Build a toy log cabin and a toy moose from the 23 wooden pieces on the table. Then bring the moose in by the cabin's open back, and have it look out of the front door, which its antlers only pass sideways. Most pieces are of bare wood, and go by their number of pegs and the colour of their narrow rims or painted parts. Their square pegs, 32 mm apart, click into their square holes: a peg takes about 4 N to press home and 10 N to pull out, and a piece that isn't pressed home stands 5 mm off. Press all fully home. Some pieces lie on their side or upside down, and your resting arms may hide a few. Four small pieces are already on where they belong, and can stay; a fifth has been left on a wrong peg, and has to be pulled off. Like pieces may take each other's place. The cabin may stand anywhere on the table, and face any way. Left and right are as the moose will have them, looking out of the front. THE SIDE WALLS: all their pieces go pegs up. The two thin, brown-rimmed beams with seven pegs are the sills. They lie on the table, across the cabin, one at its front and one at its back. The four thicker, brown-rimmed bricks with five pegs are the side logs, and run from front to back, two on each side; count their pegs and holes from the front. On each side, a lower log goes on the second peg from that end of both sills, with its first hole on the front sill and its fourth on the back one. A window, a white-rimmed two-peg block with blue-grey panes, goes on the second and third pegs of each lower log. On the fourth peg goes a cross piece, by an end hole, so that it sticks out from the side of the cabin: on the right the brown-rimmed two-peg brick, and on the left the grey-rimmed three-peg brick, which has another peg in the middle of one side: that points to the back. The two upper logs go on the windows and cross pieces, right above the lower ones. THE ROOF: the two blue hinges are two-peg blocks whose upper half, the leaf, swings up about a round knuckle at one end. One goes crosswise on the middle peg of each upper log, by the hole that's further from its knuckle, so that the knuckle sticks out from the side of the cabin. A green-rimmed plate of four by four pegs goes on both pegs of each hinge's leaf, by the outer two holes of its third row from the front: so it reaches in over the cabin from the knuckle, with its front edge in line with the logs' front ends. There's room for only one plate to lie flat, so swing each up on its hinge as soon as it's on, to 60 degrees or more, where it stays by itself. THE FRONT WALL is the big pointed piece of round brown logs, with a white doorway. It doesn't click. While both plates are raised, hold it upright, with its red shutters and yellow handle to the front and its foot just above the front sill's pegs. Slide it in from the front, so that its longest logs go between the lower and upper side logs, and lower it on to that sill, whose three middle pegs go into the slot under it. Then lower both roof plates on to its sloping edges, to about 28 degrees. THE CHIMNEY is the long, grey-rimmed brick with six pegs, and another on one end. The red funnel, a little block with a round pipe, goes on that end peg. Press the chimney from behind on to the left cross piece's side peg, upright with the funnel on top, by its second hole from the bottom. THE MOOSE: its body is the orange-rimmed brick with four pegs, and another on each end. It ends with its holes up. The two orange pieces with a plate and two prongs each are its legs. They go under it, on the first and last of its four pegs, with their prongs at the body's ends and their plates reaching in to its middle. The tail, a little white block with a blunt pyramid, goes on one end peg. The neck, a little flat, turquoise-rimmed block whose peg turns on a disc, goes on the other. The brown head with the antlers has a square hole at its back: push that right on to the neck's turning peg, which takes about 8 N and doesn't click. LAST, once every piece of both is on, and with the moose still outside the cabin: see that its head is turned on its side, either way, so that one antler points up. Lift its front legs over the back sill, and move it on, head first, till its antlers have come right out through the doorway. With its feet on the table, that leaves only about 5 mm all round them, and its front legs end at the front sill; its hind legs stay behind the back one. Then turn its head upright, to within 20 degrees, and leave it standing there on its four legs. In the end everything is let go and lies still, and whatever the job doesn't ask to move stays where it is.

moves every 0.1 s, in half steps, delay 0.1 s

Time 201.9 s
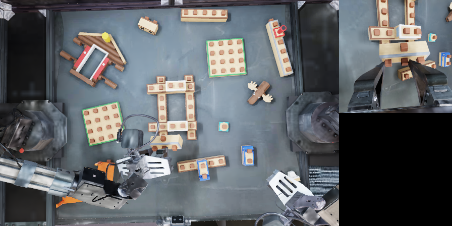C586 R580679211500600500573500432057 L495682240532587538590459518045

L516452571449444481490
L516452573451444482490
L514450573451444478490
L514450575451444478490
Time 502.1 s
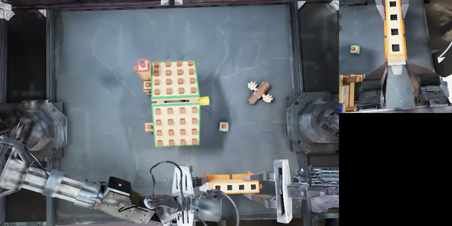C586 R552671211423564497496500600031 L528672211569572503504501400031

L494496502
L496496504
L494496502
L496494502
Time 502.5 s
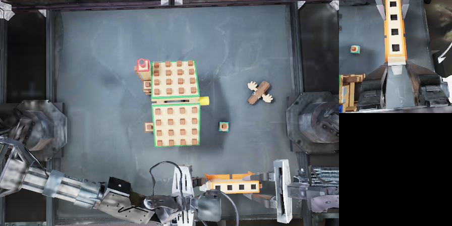C586 R552671212423564497496500600031 L528672212569572504504501400030

L496496502
L496494502
L494496502
L494496502
L496496500
L498496498
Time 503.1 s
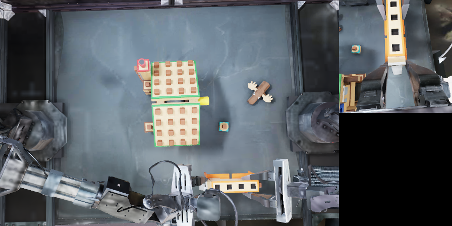C586 R552671212423563497496500600031 L528672212569572504505501400030

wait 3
L500500498500502502526
L500500498500502502525
L500500500500500500521
L502498498500500498505
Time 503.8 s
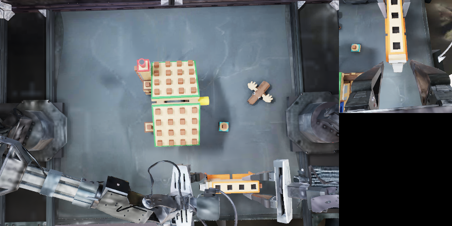C586 R552671211423564497496500600031 L527672212569573504505500400054

hold
hold
hold
L514502499
L522500501
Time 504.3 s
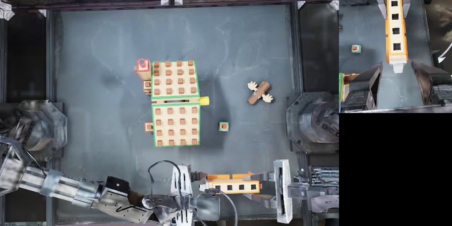C586 R552671211423564497496500600031 L527671212569572504505500400055

L528504499500502500500
L522508503
L520512507
L520510507
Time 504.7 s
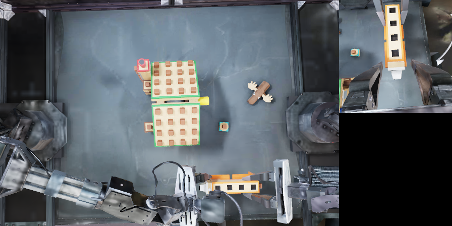C586 R552671211423564497496500600031 L531670211570571502504500400055

L522510505
L524508507502500500500
L524510507
L516510505
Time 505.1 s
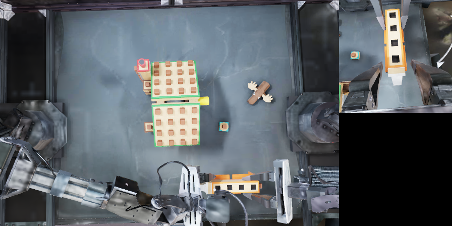C586 R552671211423564497496500600031 L533670211570571502503500400055

L512510505
L508510504
L506508504
L506510506
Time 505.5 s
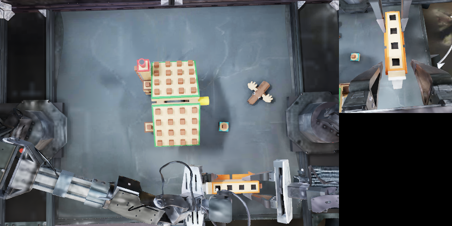C586 R552671211423564497496500600031 L534670211571571502503500400055

L506510506
L504508504
L502506502
L502502502
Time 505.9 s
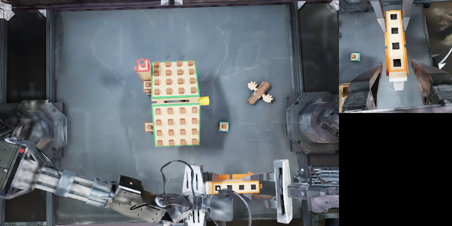C586 R552671211423564497496500600031 L535671212570571503504500400055

hold
hold
hold
hold
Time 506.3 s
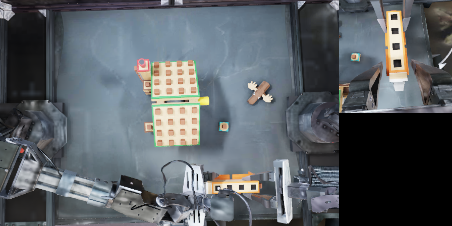C586 R552671211423564497496500600031 L535671212570571503504501400055

L500500500500500500460
L500500500500500500460
L498502498500500500460
L500500500500500500469
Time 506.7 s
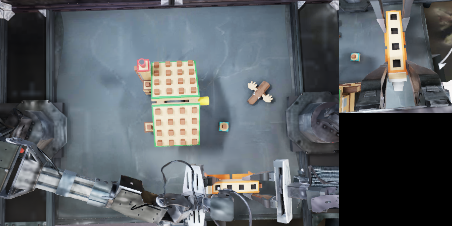C586 R552671212423564497496500600031 L535671212570571503504500400031

L500500500500500500469
L500500500500500500469
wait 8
R500500500498500500517
R502500500498500500517
R500500500500500500515
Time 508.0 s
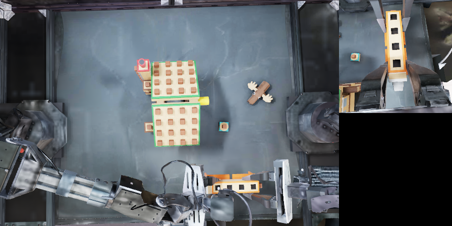C586 R552671211423563496495500600044 L535671212570571503504501400031

hold
hold
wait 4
R518486503
R536472502
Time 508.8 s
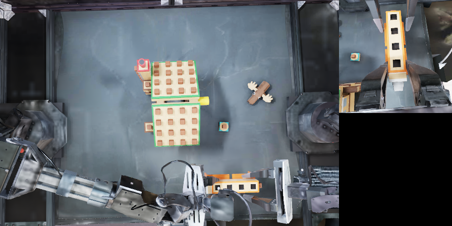C586 R552671212423564497497500600046 L535671212570571503504501400031

R556442497498498502500
R565420489494496502500
R533442524507504482508
R495480564522512463508
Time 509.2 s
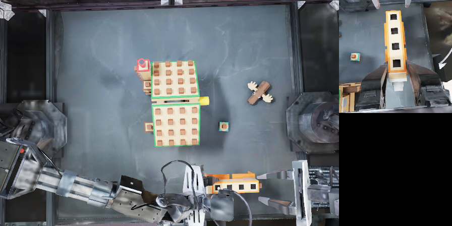C586 R562660212424565496494499600049 L535671212570571503504501400031

R471530601525518445512
R466562612521518437509
R470586609507514434508 L483504489500500498490
R473594601493510438500 L467506478500500496490
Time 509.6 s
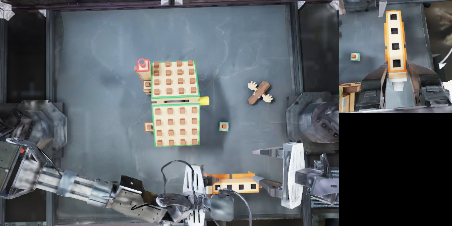C586 R557669232452587515499483599062 L535672212570572504504501400031

R471600595478510451500 L432508457498502492490
R469602591470514462500 L407506433497506488490
R475598569473514479500 L384512424499510488490
R483594553481512487500 L371520429501510490490
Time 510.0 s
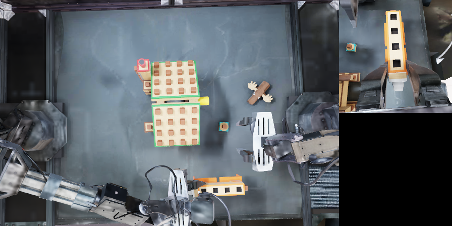C586 R551686249476597505502495600064 L521675205573568503505498400031

R491580526488506493500 L364524451503508490490
R493566514492504496500 L361526467507506488490
R496552504 L370516489509504480490
R498542502 L378510502509502476490
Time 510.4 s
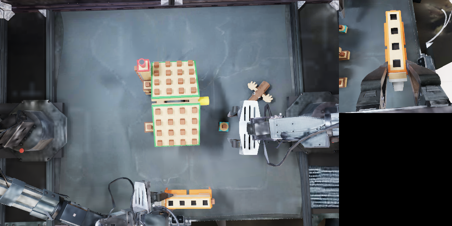C586 R549697252478598500504501600064 L498679199578563502504498400031

R500526500 L401498513507502472490
R502514500 L421490516508502470490
R508510500 L445486515505504474490
R506508502 L457484512503504476490
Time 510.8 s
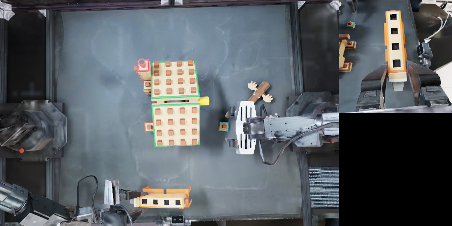C586 R548700252478598500504501600064 L484677201587550502504498400031

R506506502 L476494509505502486490
R504504502 L486502505504502494490
R504504502 L492508502
L494508504
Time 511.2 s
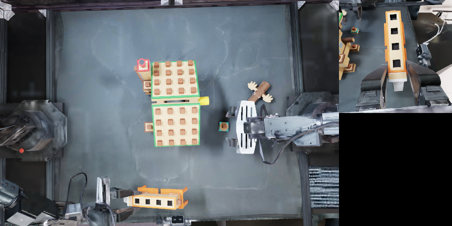C586 R549701252479598500504501600064 L481675201590544502503498400031

L494508504
L494508502
L496506502
L496504500
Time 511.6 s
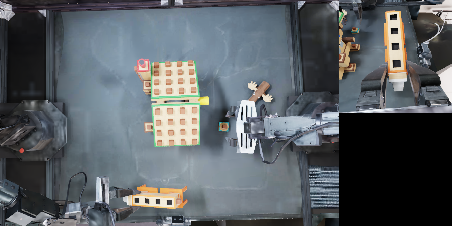C586 R549701252479598500504501600064 L481676202590544502503498400031

L498506500
hold
hold
hold
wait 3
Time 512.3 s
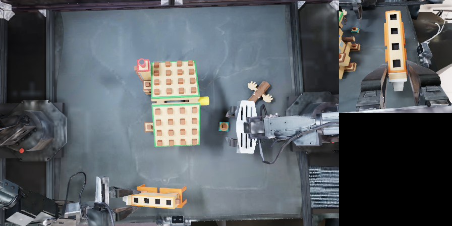C586 R549701252479598500504501600064 L481676202590544502503499400031

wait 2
R500514498
R500528498
R498532500502502498500
R500520500
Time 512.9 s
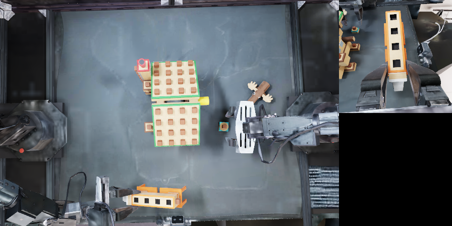C586 R549704252479598500504501600064 L481677202590544502503499400031

R500516498
R498516498
R498518496
R498518496
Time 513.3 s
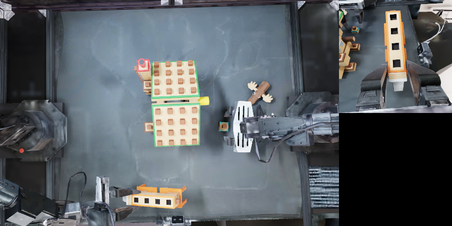C586 R548707253480598501505500600064 L481677202590544502503499400031

R498518496
R496510496498500502500
R492504498
R496502498
